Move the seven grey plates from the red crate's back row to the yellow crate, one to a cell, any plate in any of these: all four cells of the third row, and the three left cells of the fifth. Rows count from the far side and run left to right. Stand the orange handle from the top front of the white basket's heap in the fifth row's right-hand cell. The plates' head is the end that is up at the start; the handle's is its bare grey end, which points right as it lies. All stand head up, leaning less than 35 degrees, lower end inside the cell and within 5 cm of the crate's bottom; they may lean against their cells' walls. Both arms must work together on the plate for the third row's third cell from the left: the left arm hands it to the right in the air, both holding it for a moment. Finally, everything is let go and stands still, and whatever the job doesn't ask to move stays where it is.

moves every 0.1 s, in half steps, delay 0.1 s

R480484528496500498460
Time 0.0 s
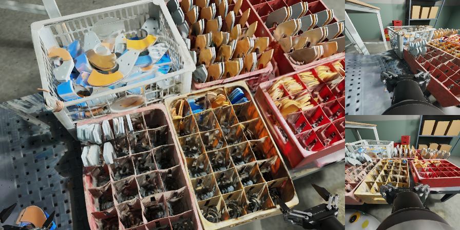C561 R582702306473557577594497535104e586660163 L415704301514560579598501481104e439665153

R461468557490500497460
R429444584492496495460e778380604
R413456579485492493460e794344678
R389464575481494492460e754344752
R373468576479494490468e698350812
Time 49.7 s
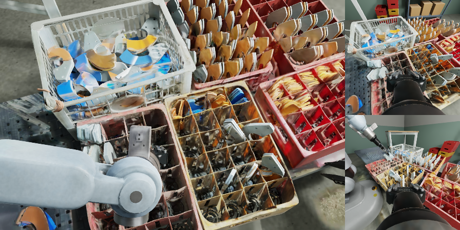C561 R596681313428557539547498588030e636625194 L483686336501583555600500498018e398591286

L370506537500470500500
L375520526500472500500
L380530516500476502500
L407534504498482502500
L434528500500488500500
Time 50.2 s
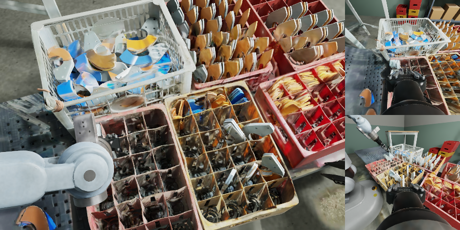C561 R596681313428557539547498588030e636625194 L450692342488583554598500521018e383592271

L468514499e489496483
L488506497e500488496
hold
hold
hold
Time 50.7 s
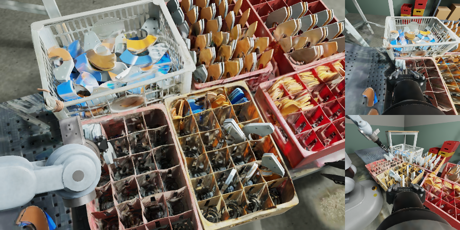C561 R596681313428557539547498588030e636625194 L447693341487583554597500523018e381593268

hold
L499518516490502497500
L495536530480504494500
L489532535490500497500
L490524527
L497526516
L497524516
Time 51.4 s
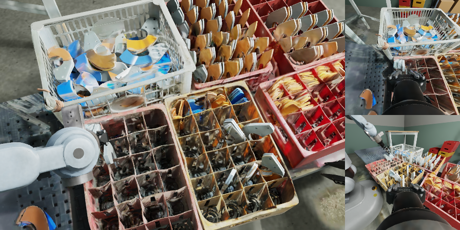C561 R596681313428557539547498588030e636625194 L447701347491587547598499521018e382594270

L497522514
L495522512e499518506
L493514507e496516502
L494508503
L494500503500500500482
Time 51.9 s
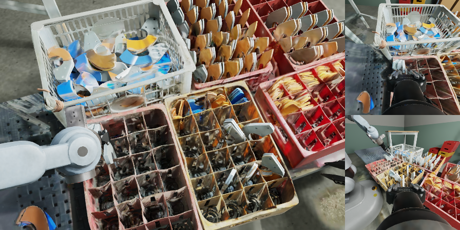C561 R596681313428557539547498588030e636625194 L446706349490588547598500521014e382597272

L496500502500500500482
L498498504500500500491
L500498502500500500491
L498498502500500500491
L498498502
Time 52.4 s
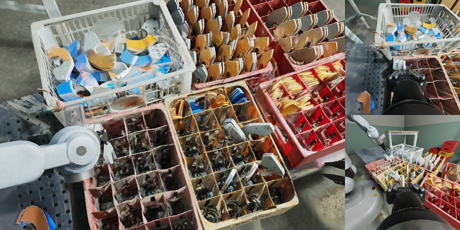C561 R596681313428557539547498588030e636625194 L446706349490588547598500521010e382597272

L500498504
hold
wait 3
L500466500
L500432500
L500394502
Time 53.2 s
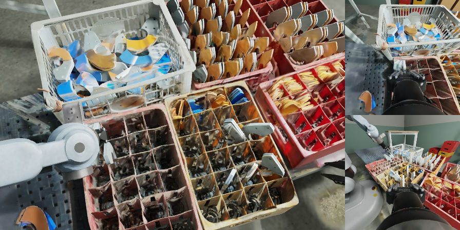C561 R596681313428557539547498588030e636625194 L446697348490588546598500521010e381593269

L500376502
L501364506
L503364506
L548402506
L590440506
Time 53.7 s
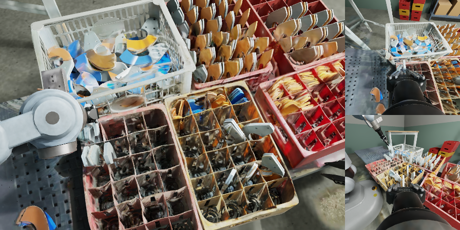C561 R596681313428557539547498588030e636625194 L449669349490588547598499521010e382585265

L612480475500516500491e551484563
L614500458500526500491
L612514435500530500491
L611514427500534500491
L607512425500538502491
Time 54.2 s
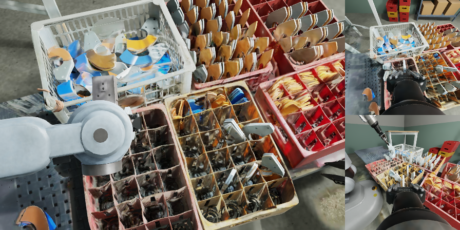C561 R596681313428557539547498588030e636625194 L479668338501588548600499500010e394580278

L607512425500538502491
L607512425500536500491
L607512425500536500491
L605512425500536500491
L605512427500536500491
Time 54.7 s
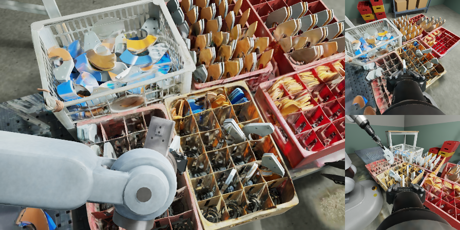C561 R596681313428557539547498588030e636625194 L509670318516588545594500467010e408578289

L585510441500530500491e565514542
L566508453500522500491e551522534
L541506469500514500491
L525502484500508500491
L510502495
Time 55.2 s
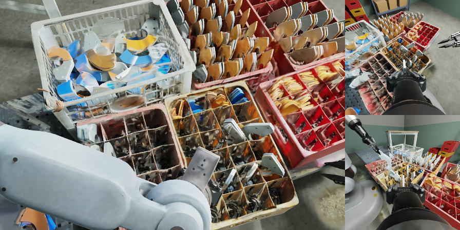C561 R596681313428557539547498588030e636625194 L525672307524588542587500451010e421579296

L504502498
hold
hold
L498518498
L498536498
L494552496
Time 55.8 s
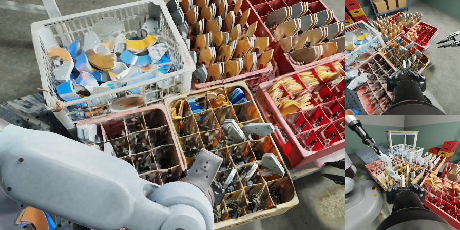C561 R596681313428557539547498588030e636625194 L525675308524587542587500450010e422581298

L496556496e508542519
L496558496e508548519
L497560494
L496566496
L496572496
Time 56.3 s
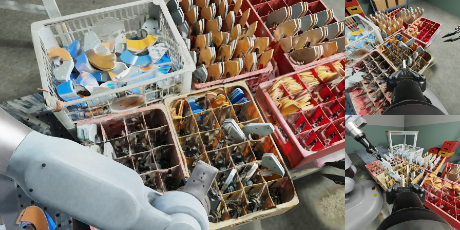C561 R596681313428557539547498588030e636625194 L525691307525587542587500450010e426591302

L494576496
L496578496
L496562498
L496546498
L498524500500500500517e498530504
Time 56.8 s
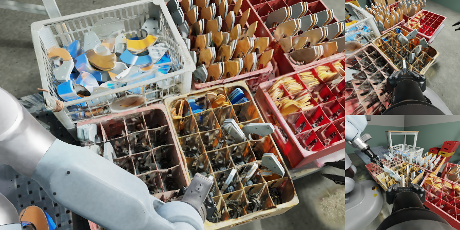C561 R596681313428557539547498588030e636625194 L525706307524587542587500450011e429599305

L496512498500500500517e492524501
L496504500500500500514
L498502500500500500505
hold
hold
